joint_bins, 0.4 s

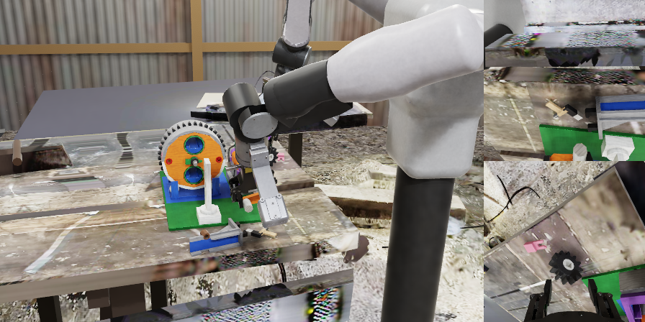R joints 125 18 -139 -117 15 16 65, 330 -167 80, 14 -37 -92, 43 86 -28, 47. L joints -102 52 123 -90 121 -22 52, 403 155 73, -7 -54 -84, 98 13 -16, 46. Camera 489 1137 531, -6 -93 -36, -100 6 0

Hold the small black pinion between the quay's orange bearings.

134 162 127 120 91 61 124 132 128 128 128 128 128 128 128 0
